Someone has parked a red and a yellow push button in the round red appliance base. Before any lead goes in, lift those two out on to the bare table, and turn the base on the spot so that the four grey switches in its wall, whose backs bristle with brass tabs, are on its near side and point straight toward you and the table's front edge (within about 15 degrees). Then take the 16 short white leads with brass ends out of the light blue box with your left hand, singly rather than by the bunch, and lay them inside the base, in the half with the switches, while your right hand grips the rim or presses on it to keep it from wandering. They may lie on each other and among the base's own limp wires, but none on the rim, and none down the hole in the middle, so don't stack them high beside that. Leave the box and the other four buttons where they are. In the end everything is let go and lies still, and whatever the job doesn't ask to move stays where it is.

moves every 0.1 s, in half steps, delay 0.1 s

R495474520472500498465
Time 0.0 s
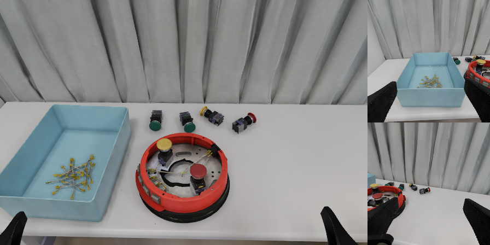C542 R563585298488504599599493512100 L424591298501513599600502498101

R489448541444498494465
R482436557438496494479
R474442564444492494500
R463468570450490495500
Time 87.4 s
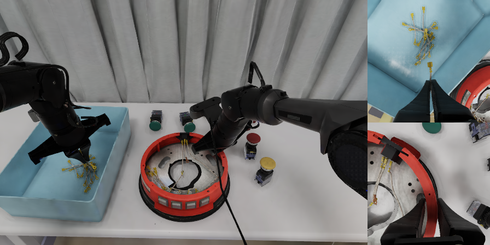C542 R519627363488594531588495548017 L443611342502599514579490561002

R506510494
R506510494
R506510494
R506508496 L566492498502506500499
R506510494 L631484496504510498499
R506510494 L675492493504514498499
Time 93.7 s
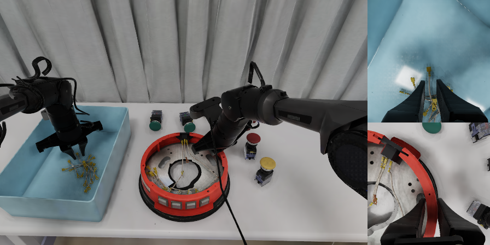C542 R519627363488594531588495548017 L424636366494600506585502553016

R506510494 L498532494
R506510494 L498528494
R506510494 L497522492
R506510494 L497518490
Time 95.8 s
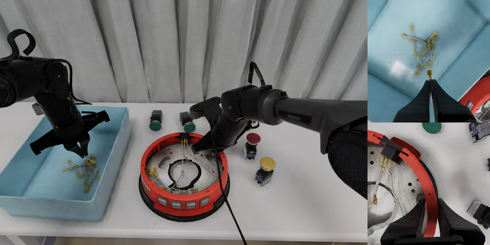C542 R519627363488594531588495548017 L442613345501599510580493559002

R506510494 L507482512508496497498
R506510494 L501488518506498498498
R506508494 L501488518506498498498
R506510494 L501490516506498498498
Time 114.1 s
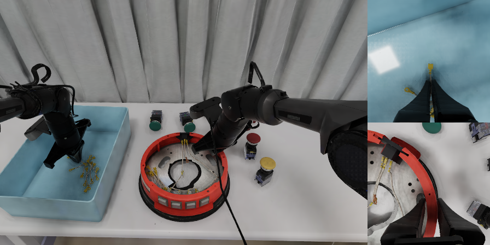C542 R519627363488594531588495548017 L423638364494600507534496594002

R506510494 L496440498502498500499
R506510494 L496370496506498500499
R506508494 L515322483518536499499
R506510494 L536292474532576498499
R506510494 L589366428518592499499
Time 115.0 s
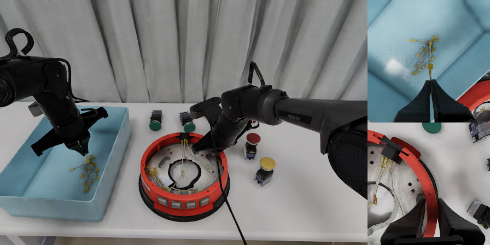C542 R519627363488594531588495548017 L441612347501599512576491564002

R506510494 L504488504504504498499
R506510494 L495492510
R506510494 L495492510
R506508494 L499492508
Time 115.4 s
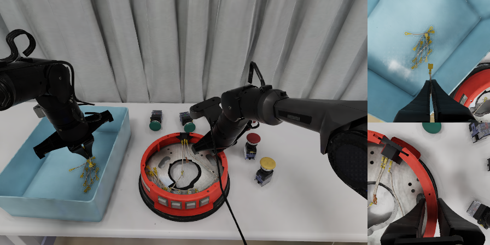C542 R519627363488594531588495548017 L443612346502599513579491560002

R506510494 L499494508
R506510494 L502494506
R506510494 L502494506
R506510494 L502494506
R506510494 L500496504
R506510494
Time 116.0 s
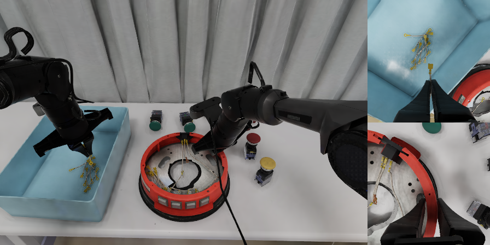C542 R519627363488594531588495548017 L443610347503599515579489561002

R506510494
R506510494
R506510494
R506510494
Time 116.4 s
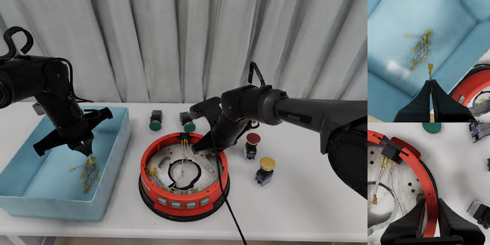C542 R519627363488594531588495548017 L443611347503599514579489560002

R506510494 L565492492502506500499
R506510494 L627484486506514500499
R506510494 L672490479508520499499
R506510494 L680500477508520501499
R506510494 L664514480508518501499
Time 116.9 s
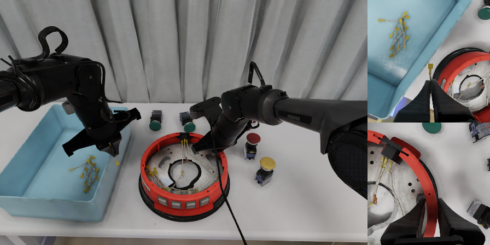C542 R519627363488594531588495548017 L467609344506598516584486552002

R506510494 L651520486508516503499
R506510494 L593528486502508506499
R506510494 L539530484495500508499
R506510494 L481550485485498515499
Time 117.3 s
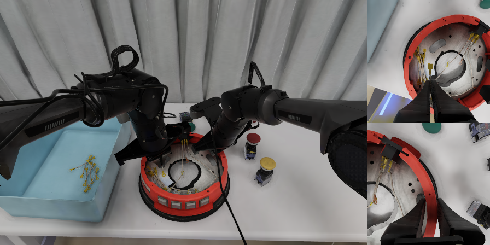C542 R519627363488594531588495548017 L486614341506599516588487546002

R506508494 L451566487479498519499
R506510494 L458566493487500513499
R506510494 L474558496495500508499
R506510494 L488534497
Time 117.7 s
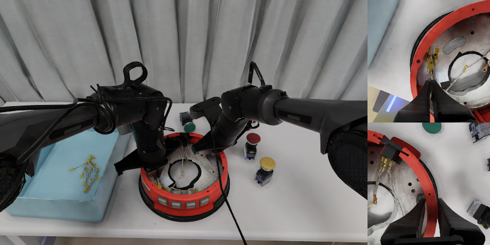C542 R519627363488594531588495548017 L482623340500600508588496548002

R506508494 L488530495
R506510494 L490524497498502506499
R506510494 L490518499498502506499
R506510494 L488512499498502506499
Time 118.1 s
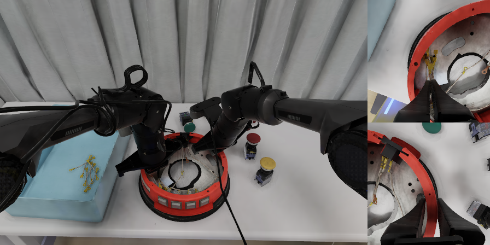C542 R519627363488594531588495548017 L482625340500600508588496548002

R506510494 L490498499
R506510494 L492492501502500502514
R506510494 L494492502502500502508
R506510494 L494492502
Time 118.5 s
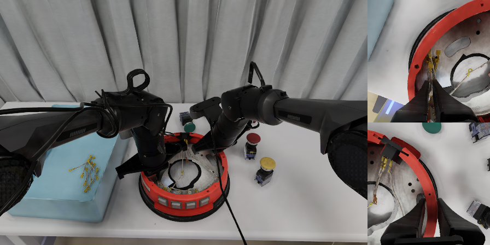C542 R519627363488594531588495548017 L482627340500600507588497548008

R506510494 L492494499
R506510494 L494494500
R506508494 L494494500
R506510494 L496494500
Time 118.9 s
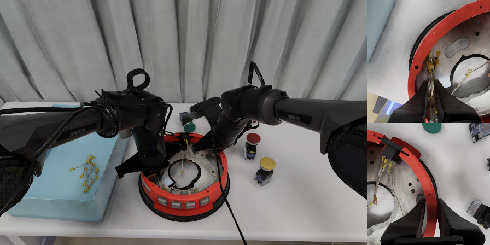C542 R519627363488594531588495548017 L482627340499600508588497547009

R506510494 L508430506519500489500
R506510494 L519366513538500476500
R506510494 L446384529527542490500
R506510494 L434436530514546501500
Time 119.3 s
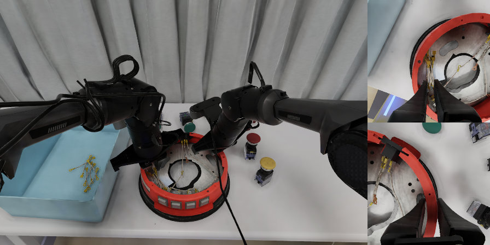C542 R519627363488594531588495548017 L481615341504598517588489545009

R506510494 L367490538499582522500
R506508496 L402510522493562518500
R506510494 L396506523497584518500
R506510494 L388502531501598518500
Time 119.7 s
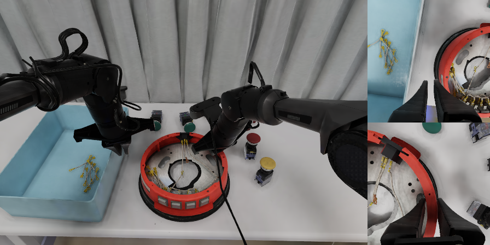C542 R519627363488594531588495548017 L462610347502599516599496511009

R506510494 L377510536503614520500
R506510494 L367518542505616522500
R506510494 L375540542499614520515
R506510494 L383560545495612520515
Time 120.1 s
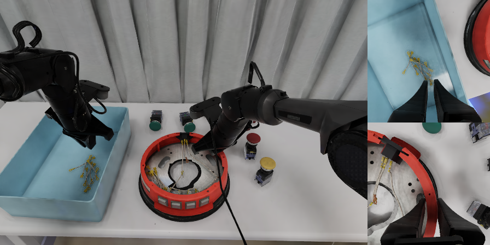C542 R519627363488594531588495548017 L440610352499599515588508453012

R506510494 L405576542489602515508
R506510494 L421576539487592511500
R506510494 L464580526484540501500
R506510494 L499588512480490495500
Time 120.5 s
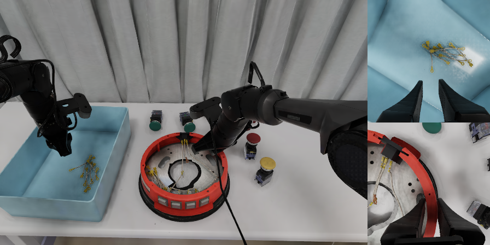C542 R519627363488594531588495548017 L422623358497600507548507413023

R506510494 L520578503484476495500
R506510494 L524566500488482495500
R506510494 L522538501494494496500
R506510494 L520518505
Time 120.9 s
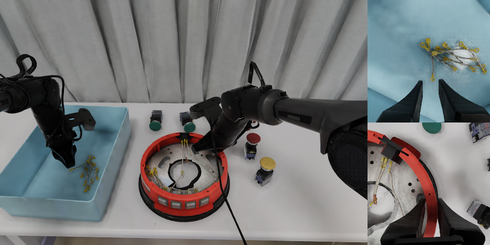C542 R519627363488594531588495548017 L422634356497600497557499418023

R506510494 L518506507
R506510494 L515502509504498494500
R506508494 L515504509504498494500
R506508494 L515504509
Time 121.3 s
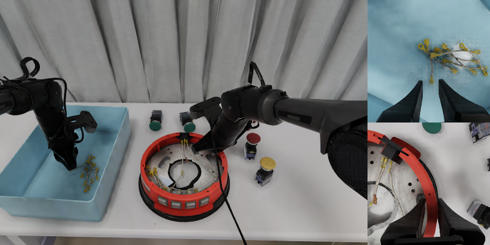C542 R519627363488594531588495548017 L423635357497600497557499418023

R506510494 L514504505
R506510494 L510502503
R506510494 L506502500
R506510494
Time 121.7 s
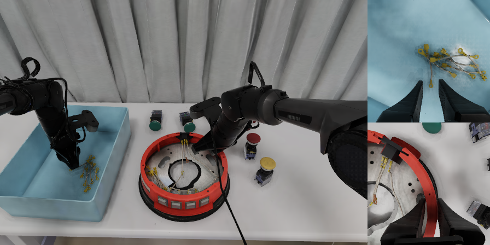C542 R519627363488594531588495548017 L424635357499600498558499418023

R506510494
R506510494
R506510494
R506508494 L508512501500504500500
R506510494 L514522503498506500500
R506510494 L510530501498506500500
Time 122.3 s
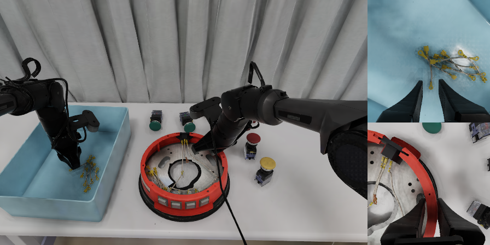C542 R519627363488594531588495548017 L425636358499600498557499418023

R506510494 L502532500
R506510494 L496522502
R506510494 L494518498
R506510494 L494516496
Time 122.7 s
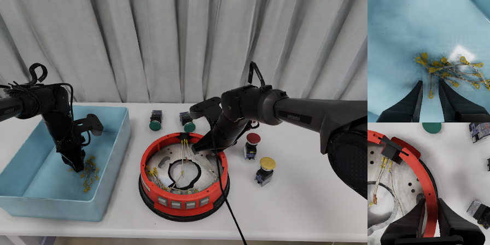C542 R519627363488594531588495548017 L426639358500600498556499417023

R506508494 L496514494
R506508494 L496514494
R506510494 L496514494
R506510494 L494512494498502502477
R506510494 L494514494498502502477
R506510494 L495514492496502502490
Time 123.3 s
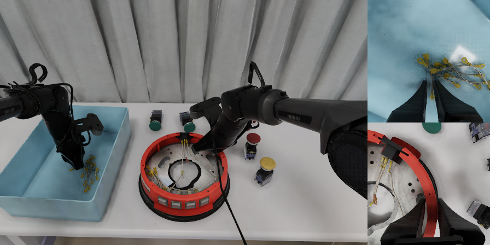C542 R519627363488594531588495548017 L426639359500600499556500417002

R506510494 L495512492
R506510494 L497512492
R506508494 L497512492
R506508494 L496460494506500500499
R506510494 L496408496514500501499
R506510494 L496394498516458497499
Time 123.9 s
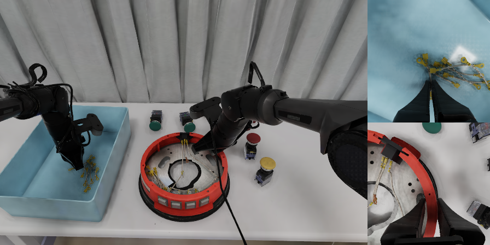C542 R519627363488594531588495548017 L426638358500600500556500417002

R506510494 L498390506518414493498
R506508494 L508394497517376487498
R506510494 L519392485515358481498
R506510494 L546416467507356480498
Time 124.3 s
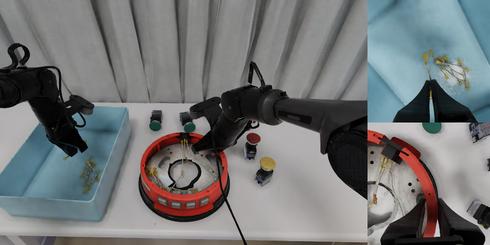C542 R519627363488594531588495548017 L426623358500600509587505450002

R506508494 L573442453499360480498
R506510494 L586458447499366478498
R506510494 L581460449505366478498
R506510494 L560460464509392481499
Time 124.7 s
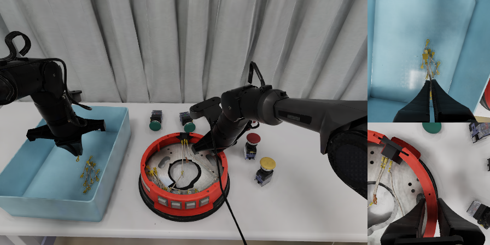C542 R519627363488594531588495548017 L437615350501600509597497526002

R506510494 L543464479511416485498
R506510494 L518476497508460493498
R506508494 L501484508506492498498
R506510494 L495488512506506500498
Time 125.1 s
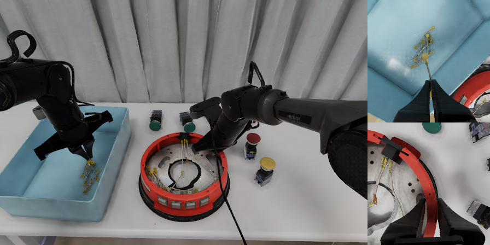C542 R519627363488594531588495548017 L443612345502599512577491563002

R506510494 L497488512506506500498
R506510494 L499488510
R506508494 L499488510
R506510494 L499488510
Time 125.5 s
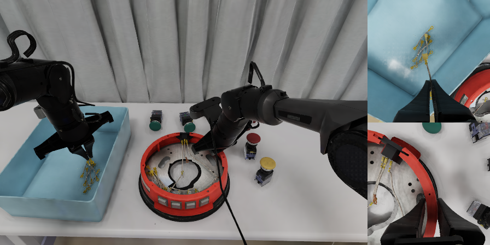C542 R519627363488594531588495548017 L443612345502599512579491561002

R506510494 L499488510
R506508494 L499488508
R506510494 L499488508
R506510494 L567480494504508500499
R506510494 L636474481504514500498
R506510494 L680484467504520500499
R506510494 L687502460502520502498
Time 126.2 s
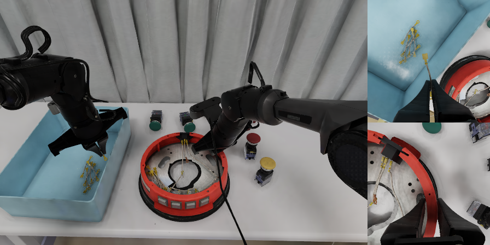C542 R519627363488594531588495548017 L460608344505598517583486555002

R506508494 L667524461498516504499
R506508494 L655534464498514506498
R506510494 L600538468495508508499
R506510494 L552538471493502510498
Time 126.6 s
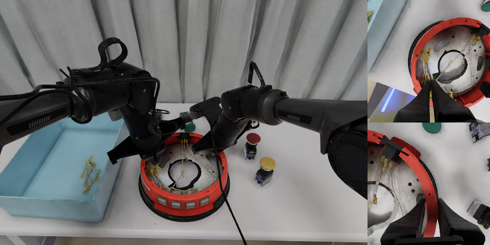C542 R519627363488594531588495548017 L488612338507599516588487546002

R506510494 L487560479485498515498
R506508494 L443580484481498519499
R506508496 L446582491485498515498
R506510494 L466578494493500510499
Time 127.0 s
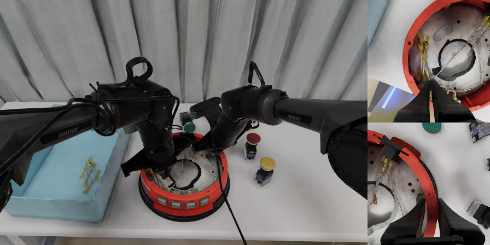C542 R519627363488594531588495548017 L486619336502600509588494548002

R506510494 L488548497
R506510494 L490538495498502506498
R506508494 L490524497495502508498
R506508494 L492504501498502506498
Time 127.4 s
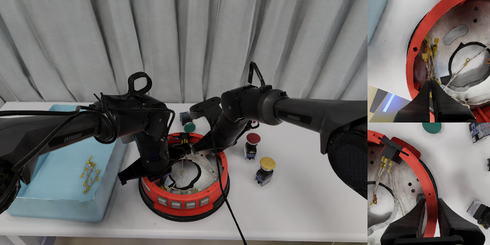C542 R519627363488594531588495548017 L484626336501600509588495548002

R506510494 L494500502498502506499
R506510494 L494500500498502506498
R506508496 L492504495498500506514
R506508494 L490506493498500506507
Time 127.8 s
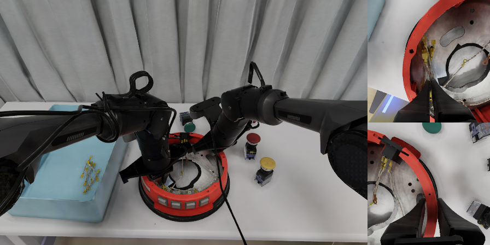C542 R519627363488594531588495548017 L485625337502600509588494548004

R506510494 L490506495498500506500
R506510494 L490506495498500506500
R506510494 L490506495498500506500
R506508494 L494504496
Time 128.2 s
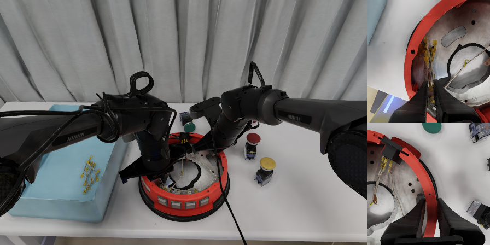C542 R519627363488594531588495548017 L484626337500600508588496547008

R506510494 L496502498
R506510494 L508436505512500493500
R506510494 L517368511525500484500
R506510494 L441382548521520491500
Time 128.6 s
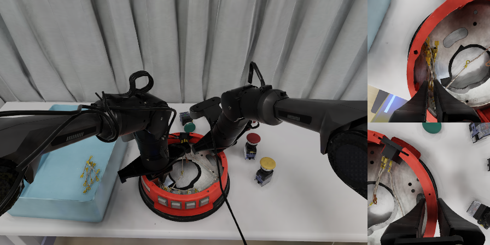C542 R519627363488594531588495548017 L484620337501599512587493548008

R506510494 L364426586510540503500
R506510494 L327466597505550510500
R506508494 L338476590507548510500
R506510494 L366490584512546507500
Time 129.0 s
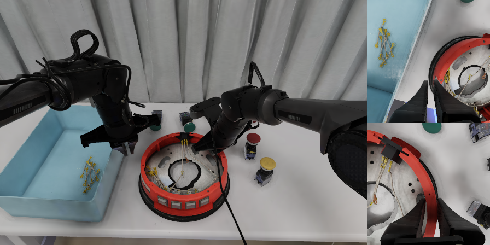C542 R519627363488594531588495548017 L463610349501599515595495531008

R506510494 L380506583514546507500
R506510494 L391530581506546506519
R506510494 L394544583501544508519
R506510494 L413558573501540508510
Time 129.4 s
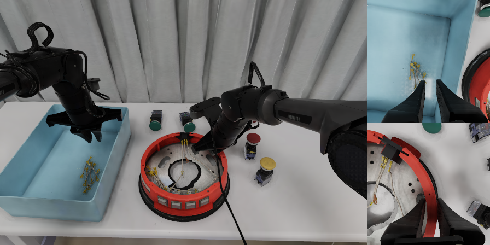C542 R519627363488594531588495548017 L439615363499599516600501504026

R506508496 L428564560502538506500
R506510494 L466570534494518500500
R506508494 L499574520490500495500
R506508494 L519562509490492495500
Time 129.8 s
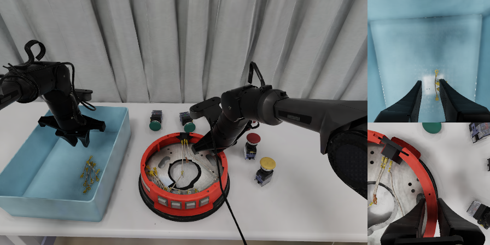C542 R519627363488594531588495548017 L429627367497599510600504491026

R506510494 L524548506494494496500
R506510494 L522520505500496494500
R506508494 L517498509504498494500
R506508494 L513488513506498494500
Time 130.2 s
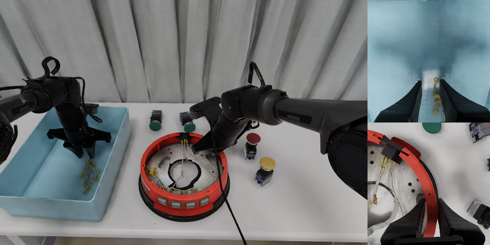C542 R519627363488594531588495548017 L430636367497600503600503494026

R506510494 L513486511506498494500
R506510494 L513486511506500494500
R506510494 L513486511506500494500
R506508494 L511486511506500496500
R506508494 L507488510506500498500
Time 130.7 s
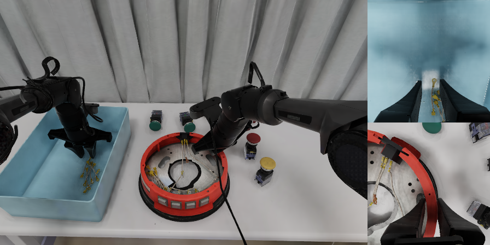C542 R519627363488594531588495548017 L431636367498600504600502494026

R506510494 L506490506
R506510494 L502490504
R506510494 L500492502
R506508494
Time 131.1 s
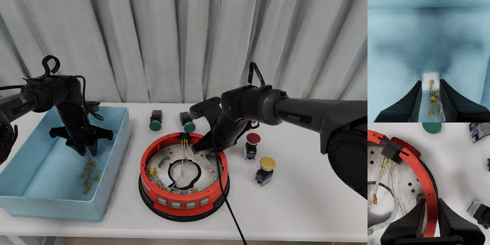C542 R519627363488594531588495548017 L432635368499600506600502494026

R506510494
R506510494
R506508494
R506508494 L501512490500504500500
R506510494 L501522480500506500500
R506508494 L499532484498506500500
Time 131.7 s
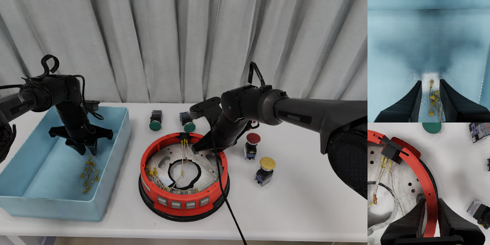C542 R519627363488594531588495548017 L432635368499600507600502494026

R506508494 L500536494
R506510494 L500530500
R506510494 L500530500
R506510494 L500524496
